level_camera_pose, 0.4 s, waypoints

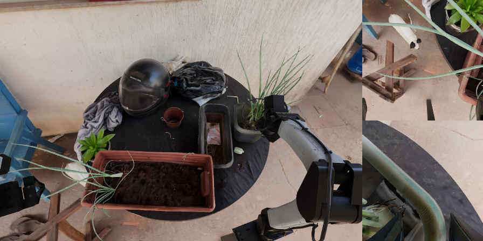R 374 673 425, 31 86 41, 57 17 -80, 43. L -414 490 117, -15 88 44, 95 1 31, 98. Camera 800, 0 82 58, 100 0 0
R593668356531586541557517420043 L396622279485588544595501531098

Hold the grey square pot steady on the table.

R594669356531586540558516420042
